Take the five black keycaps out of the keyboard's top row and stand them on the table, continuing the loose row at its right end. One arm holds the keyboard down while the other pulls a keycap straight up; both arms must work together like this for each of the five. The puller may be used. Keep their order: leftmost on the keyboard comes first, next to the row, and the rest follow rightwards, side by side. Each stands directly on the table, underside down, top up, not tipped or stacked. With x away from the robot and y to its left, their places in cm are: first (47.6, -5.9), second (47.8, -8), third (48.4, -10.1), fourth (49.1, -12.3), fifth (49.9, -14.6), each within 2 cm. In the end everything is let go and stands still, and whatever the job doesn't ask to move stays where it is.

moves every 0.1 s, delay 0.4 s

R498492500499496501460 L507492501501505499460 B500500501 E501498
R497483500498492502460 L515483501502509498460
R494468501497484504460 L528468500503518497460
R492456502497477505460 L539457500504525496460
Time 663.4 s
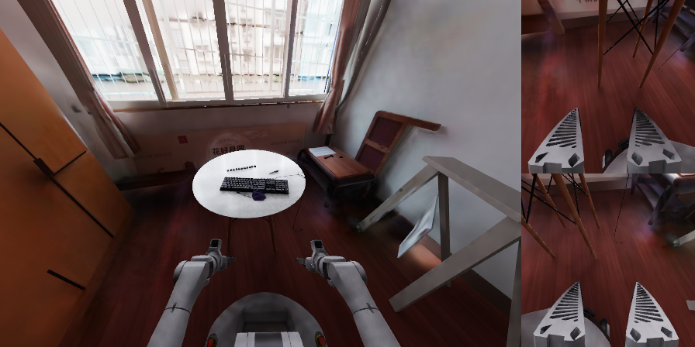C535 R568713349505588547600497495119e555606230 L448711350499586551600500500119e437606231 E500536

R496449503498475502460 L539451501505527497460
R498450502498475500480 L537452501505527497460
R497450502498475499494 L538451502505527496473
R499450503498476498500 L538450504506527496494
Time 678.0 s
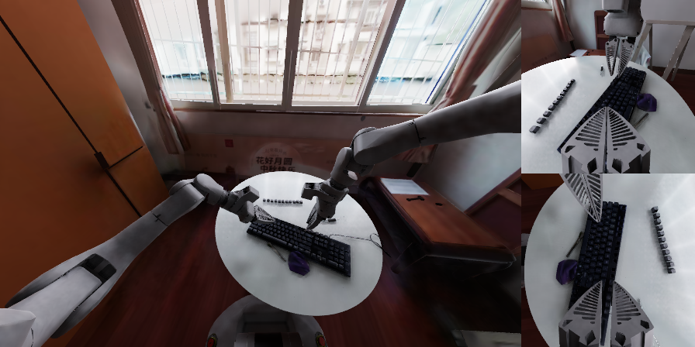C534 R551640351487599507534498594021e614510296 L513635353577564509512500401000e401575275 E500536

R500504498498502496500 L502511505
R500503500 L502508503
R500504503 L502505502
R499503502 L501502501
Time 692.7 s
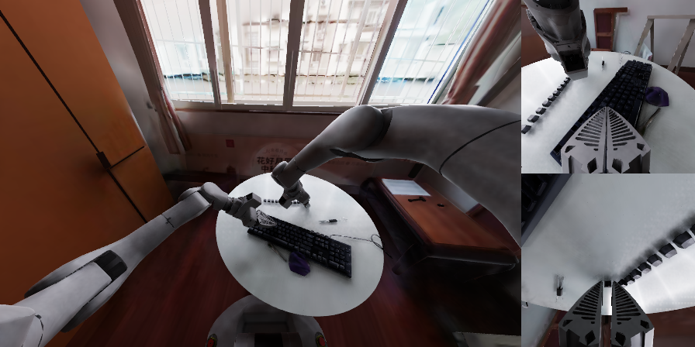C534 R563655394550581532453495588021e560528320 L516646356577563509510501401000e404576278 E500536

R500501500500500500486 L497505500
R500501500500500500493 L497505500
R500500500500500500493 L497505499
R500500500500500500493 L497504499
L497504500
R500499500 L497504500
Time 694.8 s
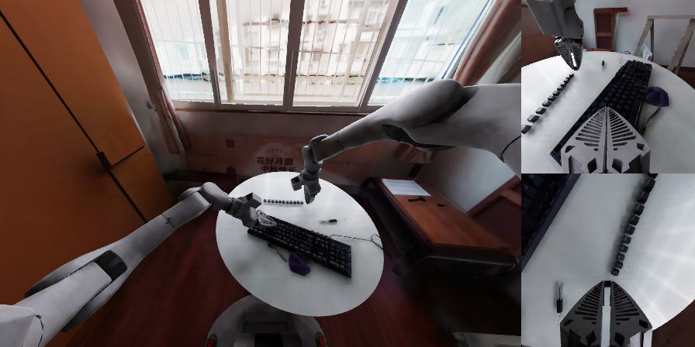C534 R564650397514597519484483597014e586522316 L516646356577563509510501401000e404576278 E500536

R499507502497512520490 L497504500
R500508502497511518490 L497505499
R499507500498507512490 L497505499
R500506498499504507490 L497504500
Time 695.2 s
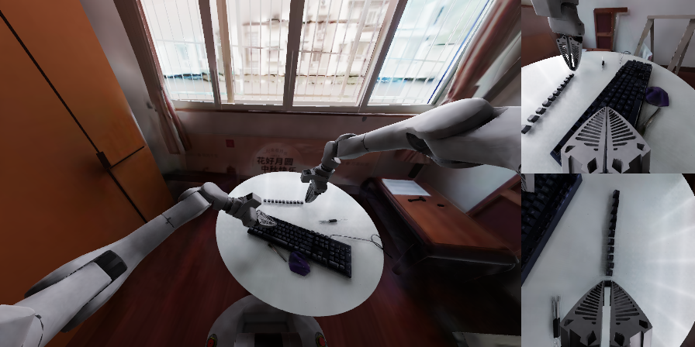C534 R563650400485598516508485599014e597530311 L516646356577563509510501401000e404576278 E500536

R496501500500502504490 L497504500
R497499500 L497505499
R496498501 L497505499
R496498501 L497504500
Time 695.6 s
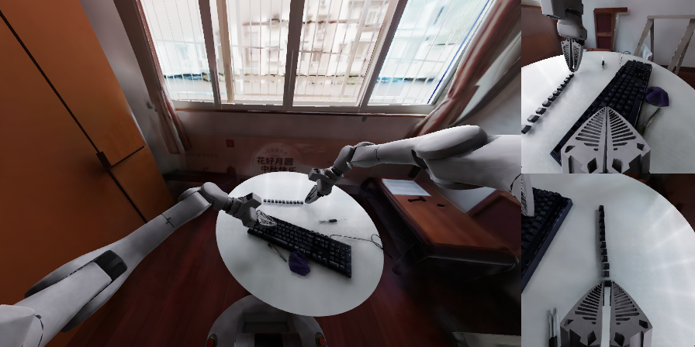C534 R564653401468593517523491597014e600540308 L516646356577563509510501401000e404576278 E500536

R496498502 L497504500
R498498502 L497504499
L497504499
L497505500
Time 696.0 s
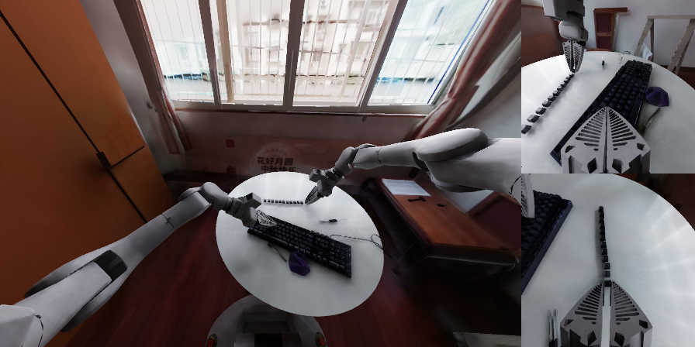C534 R564653400466593517524492597014e600541307 L516646356577563509510501401000e404576278 E500536

L497505500
R499502499500500502490 L497505499
R500505499 L497504499
R502508498500500502490 L497504500
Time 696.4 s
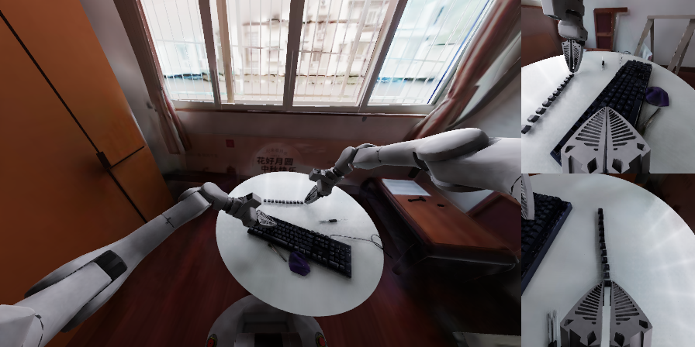C534 R563653401466592517525491597014e600541307 L516646356577563509510501401000e404576278 E500536

R501507498 L497504500
R501506498 L497504499
R500504498 L497504499
R499503498 L497504500
R499502499 L497504500
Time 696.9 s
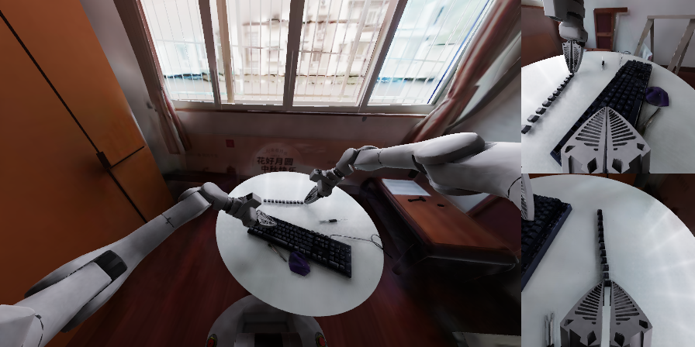C534 R563654401463591518525491596014e600543307 L516646356577563509510501401000e404576278 E500536

R499502499 L497505499
R499502499 L497505499
L497505500
L497505500
L497505499
L497504499
R500501500500500501514 L497504500
R500501500500500501511 L497504500
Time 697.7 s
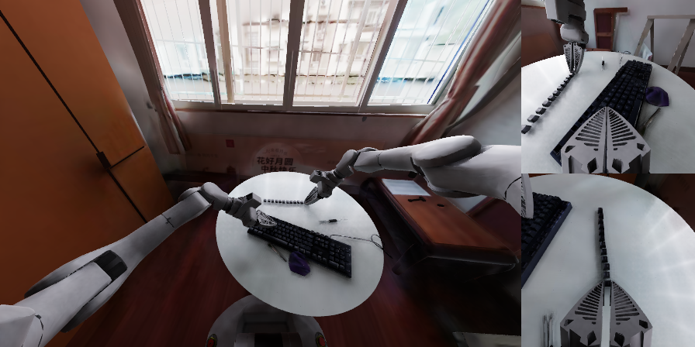C534 R563655401463591518525492596014e600544306 L516646356577563509510501401000e404576278 E500536

R501501500500500500508 L497504499
L497504499
L497504500
L498504500
R500499499 L497504499
L497504499
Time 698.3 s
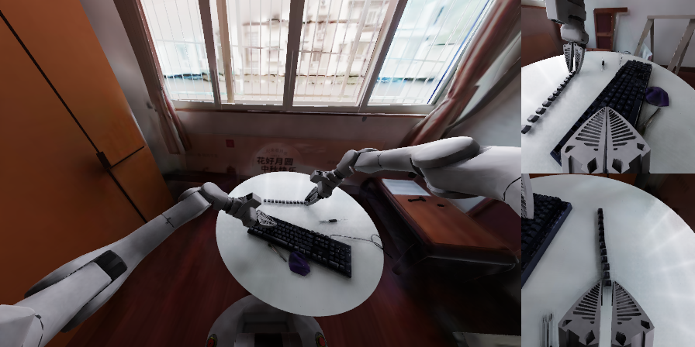C534 R563655401462591518525492596023e600545306 L516646356577563509510501401000e404576278 E500536

R502495501 L497504500
R504491502 L497505500
R505488502 L497505499
R506487502 L497505499
R505486493499502497500 L498504500
R503487483498503495500 L498504500
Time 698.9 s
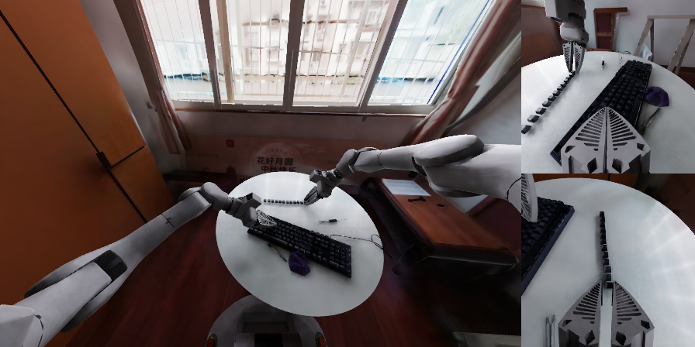C534 R562653400461591517524492597023e601543306 L516646356577563509510501401000e404576278 E500536

R499488468496505491500 L497504499
R497490455495507488500 L497504499
R495491449494508487500 L497504500
R495493449494508487500 L497504500
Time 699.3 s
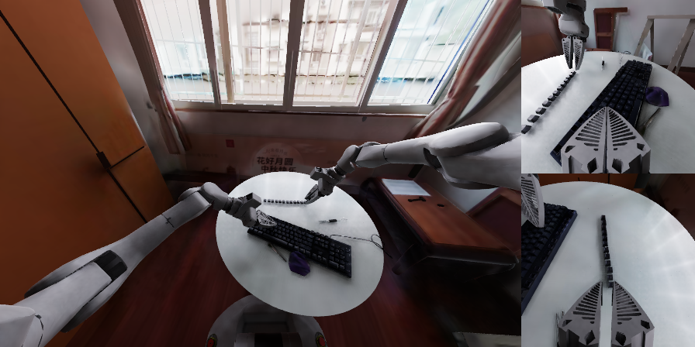C534 R562649397463592516526493596023e604536305 L516646356577563509510501401000e404576278 E500536

R496497448494508487500 L497504499
R497499447494507487500 L498505499
R497501453495506488500 L498505500
R497503460496505489500 L497504500
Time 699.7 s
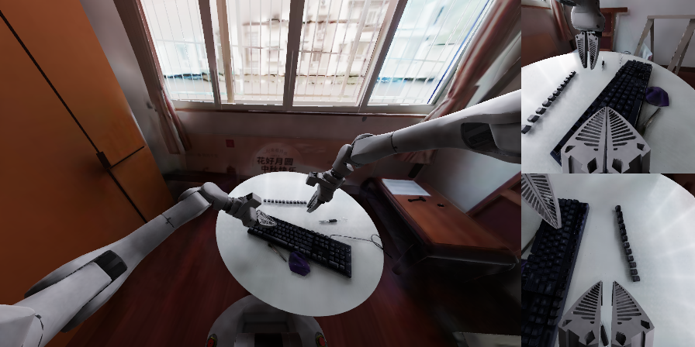C534 R560647375482598510536497593023e609520302 L516646356577563509510501401000e404576278 E500536

R499502471497503492500 L497504499
R500500480498502495500 L497504499
R501502493 L497504500
R503504501 L497504500
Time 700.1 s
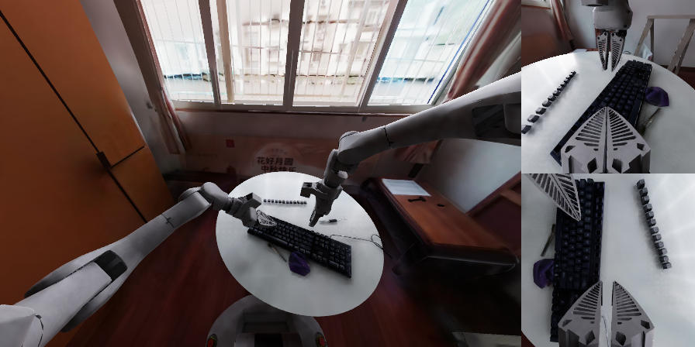C534 R558647357497600505544497590023e608515303 L516646356577563509510501401000e404576278 E500536

R503503503 L497504499
R502501503 L497504499
R501501502 L497504500
R501501502 L497504500
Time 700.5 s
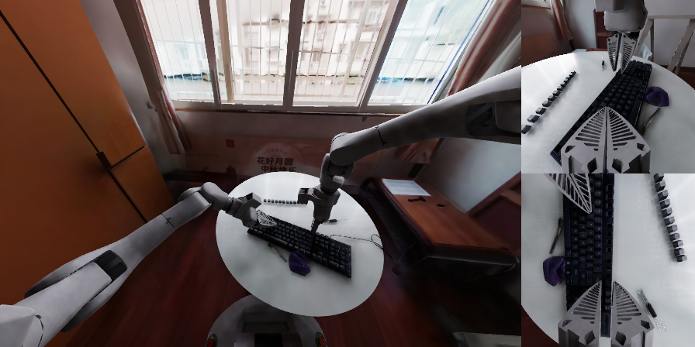C534 R558648350503600502546497589023e606515305 L516646356577563509510501401000e404576278 E500536

R501501502 L497504499
R501500502 L497505499
R501500502 L497505500
L497505500
L497505499
L497504499
L497504500
R501501501 L497504500
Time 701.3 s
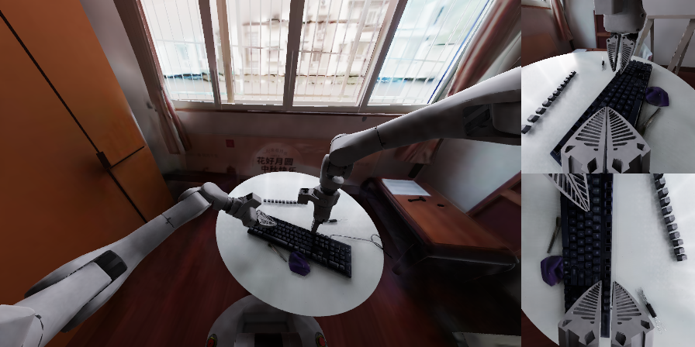C534 R558648351503600502546497589023e605515305 L516646356577563509510501401000e404576278 E500536

R501501502 L497504499
R501501502 L497504499
R500502500 L497504500
R500504499 L497504500
R500504498 L497505499
R500504498 L497505499
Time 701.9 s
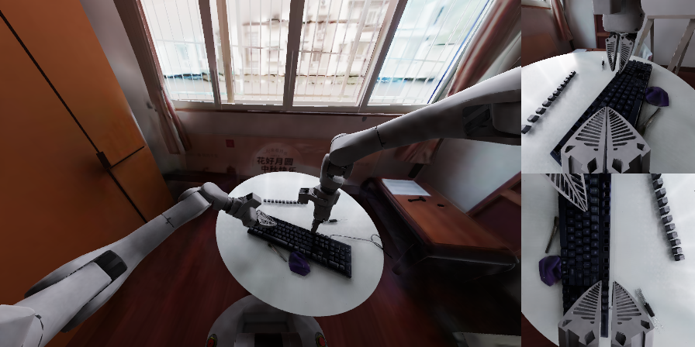C534 R559648352504600503546496589023e605515305 L516646356577563509510501401000e404576278 E500536

R500503499 L497505500
R500504499 L497505500
R500504500 L497505499
R501504500 L497504499
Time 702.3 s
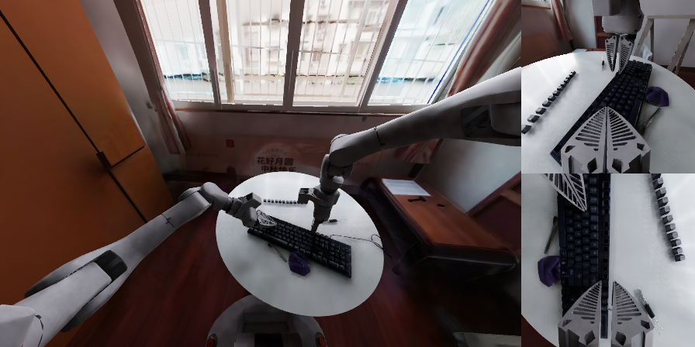C534 R559649352503600502546496589023e605516305 L516646356577563509510501401000e404576278 E500536

R501504500 L497504500
R501504499 L497504500
R501504499 L497504499
R501504500 L497504499
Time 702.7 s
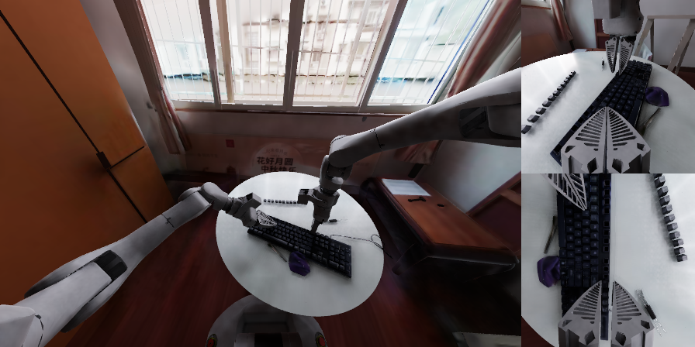C534 R559650352503600502546497589023e605516305 L516646356577563509510501401000e404576278 E500536

R501504500 L497504500
R501504500 L497504500
R501503500 L497504499
R501502500 L497504499
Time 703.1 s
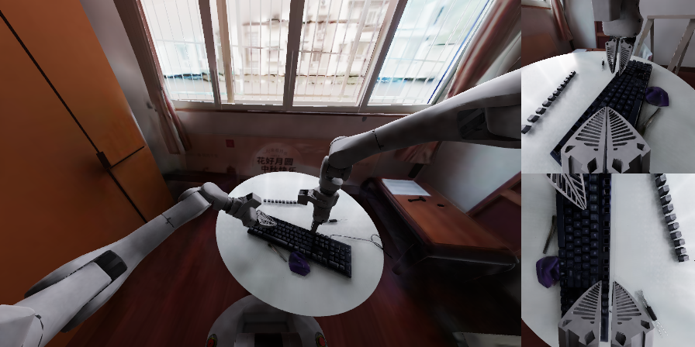C534 R559651352503600502546497589023e605517305 L516646356577563509510501401000e404576278 E500536

R501502500 L497504500
R501502500 L497505500
R501502500 L497505499
L497505499
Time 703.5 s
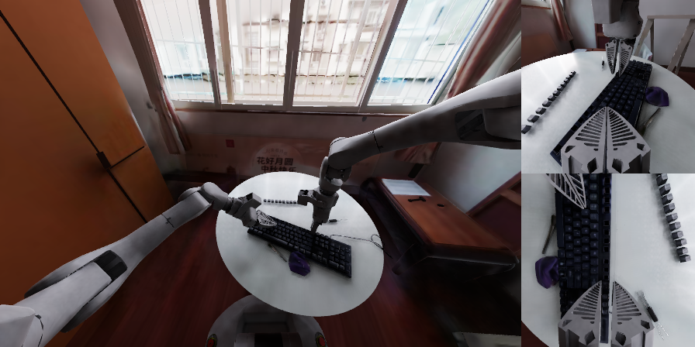C534 R558651352503600502546497589023e605517306 L516646356577563509510501401000e404576278 E500536

L497504500
L497504500
R500501497500500500483 L497504499
R499500495500500500483 L497504499
R501500499500500500493 L497504500
R501500499500500500494 L498504500
R501498499500500500494 L498505499
R501496499 L497505499
R501493500 L497505500
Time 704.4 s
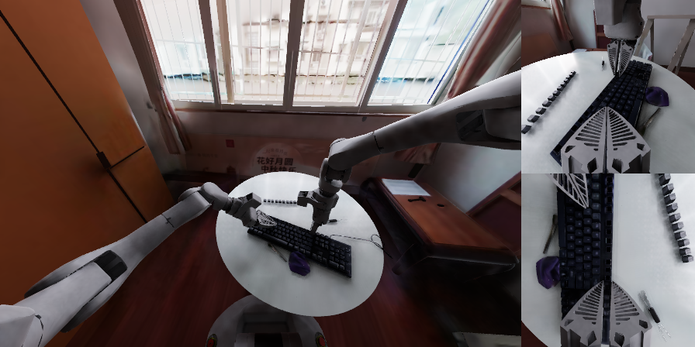C534 R558652351503600502546497589014e605517305 L516646356577563509510501401000e404576278 E500536

R501490500 L497505500
R501487499 L497505499
R501486499 L497504499
R500491498 L498504499
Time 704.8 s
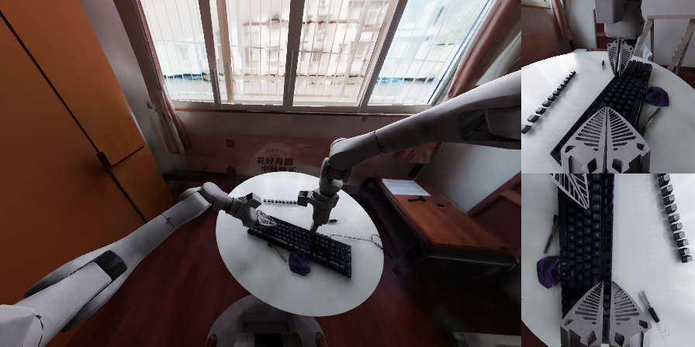C534 R558651351503600503546497589014e605517305 L516646356577563509510501401000e404576278 E500536

R499497497 L498504499
R499499496 L497504499
R499499496 L497504499
R499499496 L497504499
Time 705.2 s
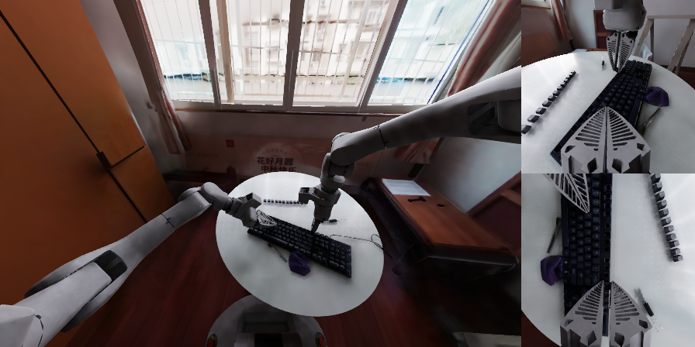C534 R559647352503600503545496589014e606514304 L516646356577563509510501401000e404576278 E500536

R499499496 L497504499
R499499498 L498504499
L498504499
L497504499
L497504499
R503499509500498500490 L497504499
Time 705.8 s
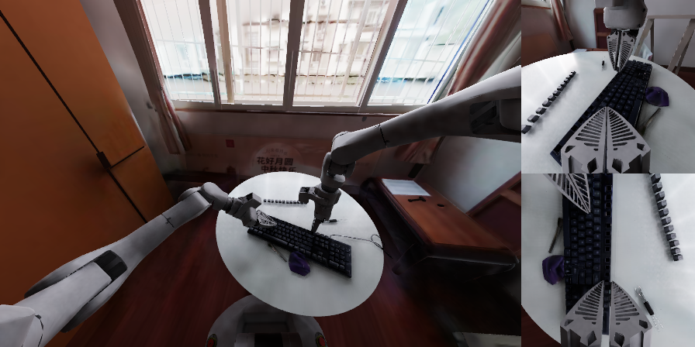C534 R559646351503600503546496589014e606514304 L516646356577563509510501401000e404576278 E500536

R506497518500496499490 L497504499
R512498537502492499490 L498504499
R515500550503489499490 L497504499
R514501555503489500490 L497504499
R512502554503489500490 L498504499
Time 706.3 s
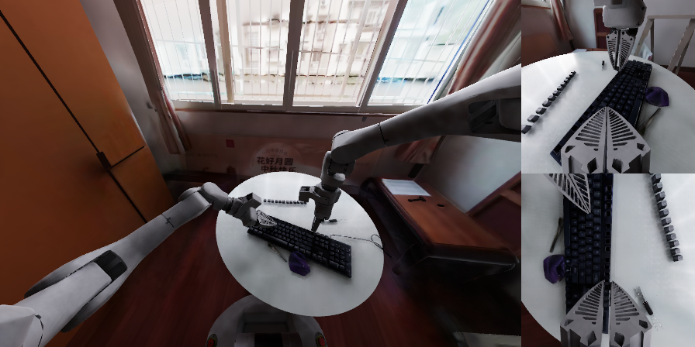C534 R559646352503600502544497590014e605514305 L516646356577563509510501401000e404576278 E500536

R511507553503488499490 L497504499
R510512553502488499490 L497504499
R507519546502489499490 L498504500
R505523539502491499490 L498504499
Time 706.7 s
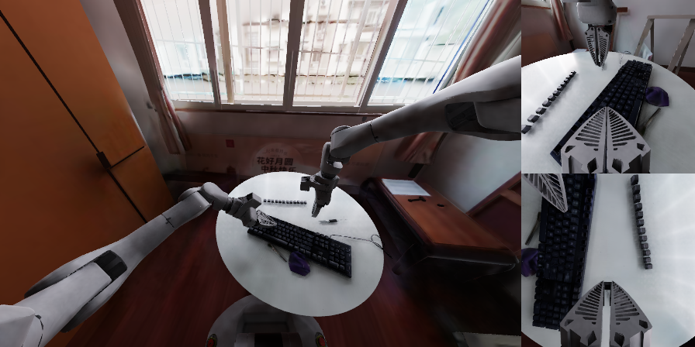C534 R564644373503600506531493595014e600515308 L516646356577563509510501401000e404576278 E500536

R502520525501493499490 L497504499
R499515515500495500490 L497504499
R498512506 L498504499
R498511501 L498505499
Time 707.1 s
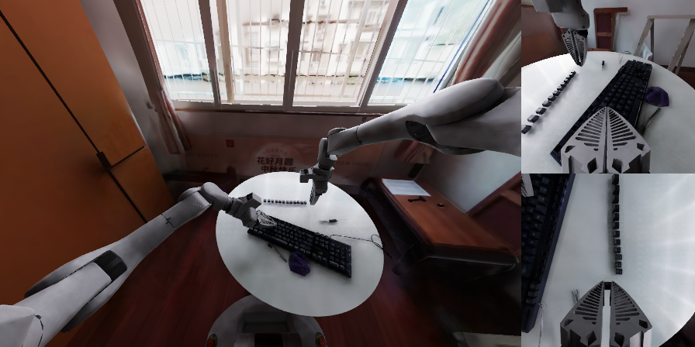C534 R568648394503599511517489598013e593523313 L516646356577563509510501401000e404576278 E500536

R498509499 L497505499
R499506501 L497504499
R499504501 L498504499
R498502501 L498505499
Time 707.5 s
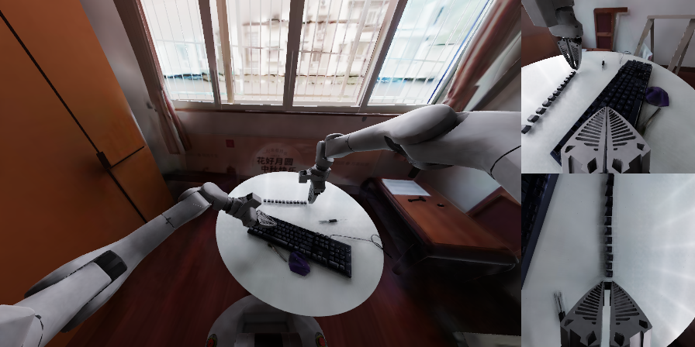C534 R568653399503599511512488599013e588532315 L516646356577563509510501401000e404576278 E500536

R498501501 L497505499
R498501501 L497505499
R499501501 L498505499
R499501502 L498504499
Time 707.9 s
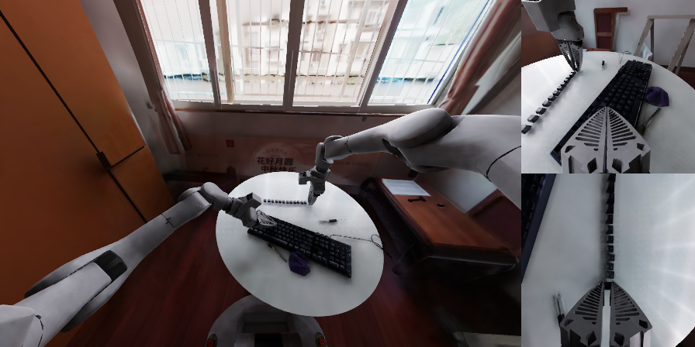C534 R568655399503599511512489599013e587533315 L516646356577563509510501401000e404576278 E500536

L497504500
L497505499
L498505499
R500501500500500500514 L498504499
R500501500500500500507 L497504499
R500501500500500500505 L497504499
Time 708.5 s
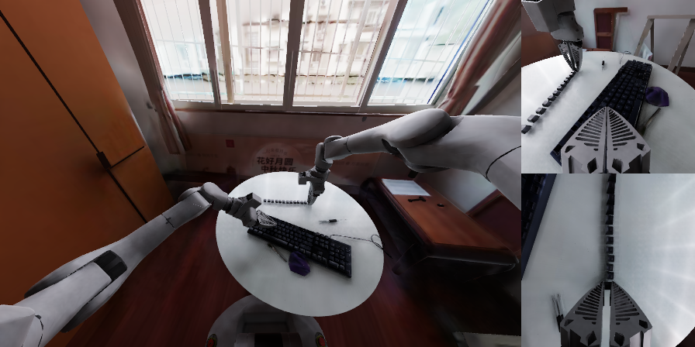C534 R568655399503599511511488599013e587533315 L516646356577563509510501401000e404576278 E500536

L498504499
L498504499
L497504499
R500499500 L497504499
R500497500 L498504499
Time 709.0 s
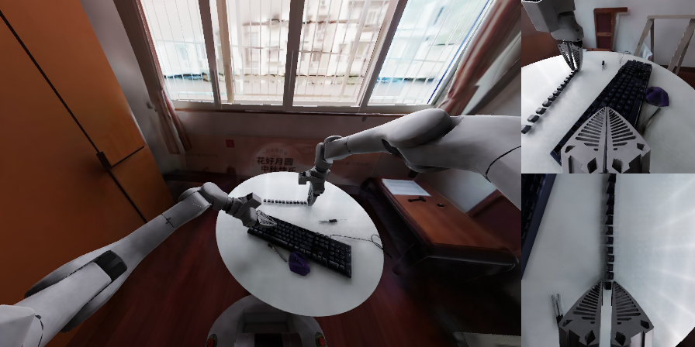C534 R568655399503599511511488599021e587533315 L516646356577563509510501401000e404576278 E500536

R501491500 L498504499
R501486501 L497504499
R502484492500503499500 L497504499
R501483481499505499500 L498504500
R500486464498509500500 L498504499
R499488451498511500500 L497504499
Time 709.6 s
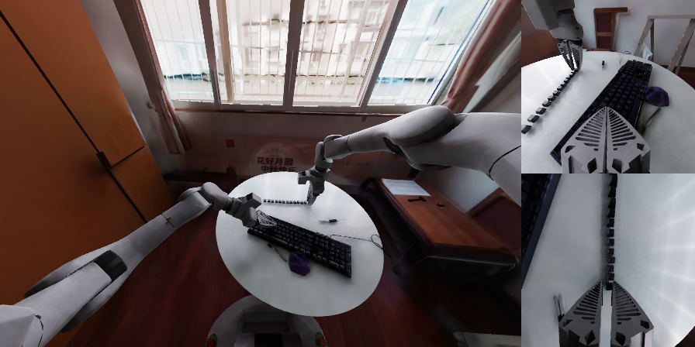C534 R567653399502599512510488599021e588531315 L516646356577563509510501401000e404576278 E500536

R500493444497512500500 L497505499
R500496444497512500500 L498505499
R499498444497512500500 L498504500
R496497444497512501500 L497504499
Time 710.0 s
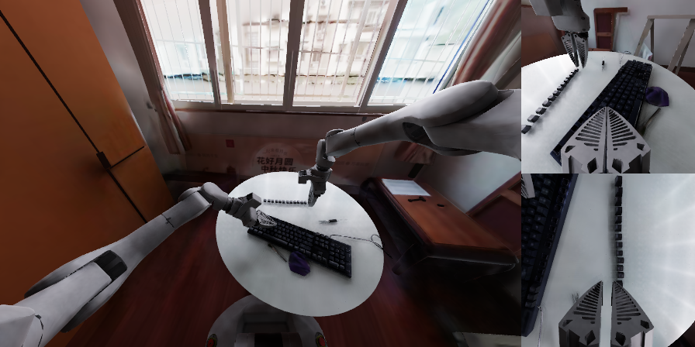C534 R565648386503600509520490597021e595521312 L516646356577563509510501401000e404576278 E500536

R497500450497511501500 L497505499
R499503457497509500500 L498504500
R499502469498506500500 L498504499
R499499479499504500500 L497504499
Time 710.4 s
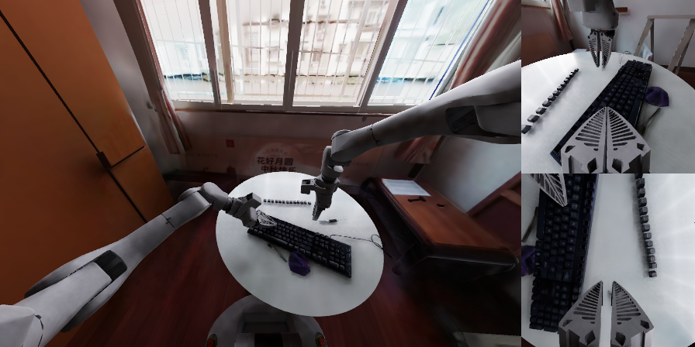C534 R564647365503600505535494594021e603515306 L516646356577563509510501401000e404576278 E500536

R500500491 L497504499
R502502499 L498504499
R502502501 L498504499
R501502500 L497504500
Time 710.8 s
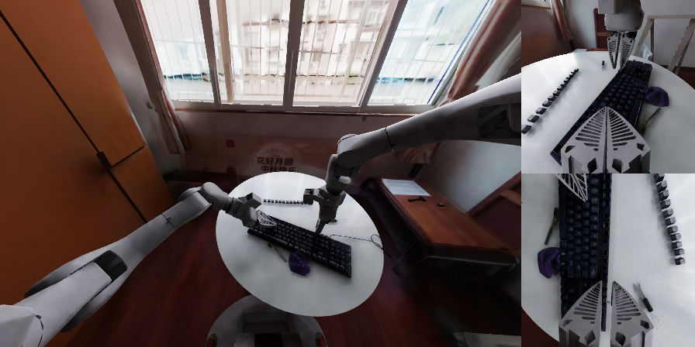C534 R563648350503600502545497589021e609515302 L516646356577563509510501401000e404576278 E500536

L497504499
L497504499
L498504499
L498504499
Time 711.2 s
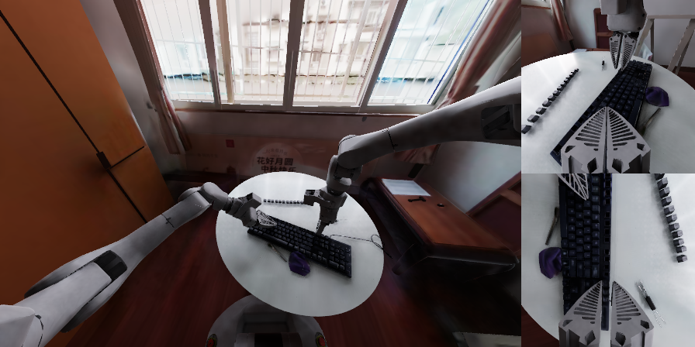C534 R564648349503600502546496589021e609515302 L516646356577563509510501401000e404576278 E500536

L497504500
L497504500
L498504499
R500502500 L498504499
R500503500 L497504499
R500503500 L497504499
R501503500 L498504499
R501503500 L498504499
R501503500 L497504500
R501504501 L497504500
R501504501 L497504499
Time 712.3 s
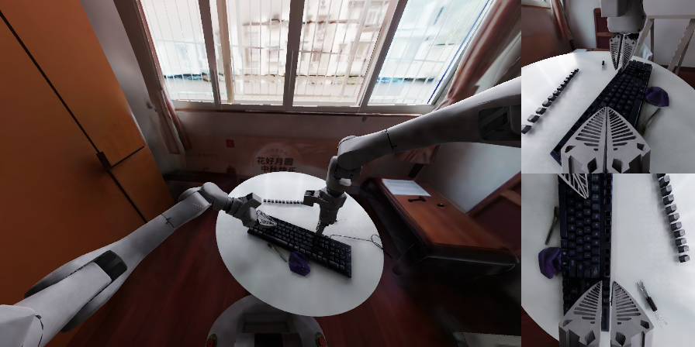C534 R564649349503600502546497589021e609516302 L516646356577563509510501401000e404576278 E500536

R501503501 L497504499
R501503501 L498504499
R501503501 L498504499
R501503501 L497504500
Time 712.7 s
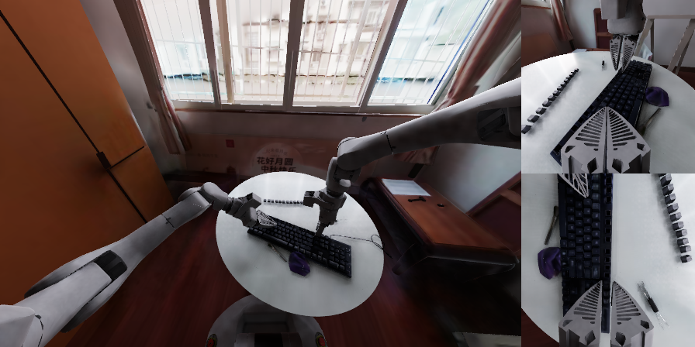C534 R564650349503600502546497589021e609516302 L516646356577563509510501401000e404576278 E500536

R501504502 L497504499
R502503502 L498504499
R502501501 L498504500
L497504499
